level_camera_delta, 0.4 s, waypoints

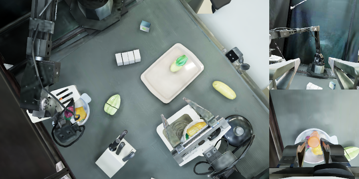R -232 669 99, -2 99 12, 88 -4 47, 29. L 98 487 54, -61 -25 75, 79 -15 59, 60. Camera 758, 0 98 21, 100 0 0

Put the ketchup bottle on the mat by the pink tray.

R510454495498500500484 L500500500500500500500
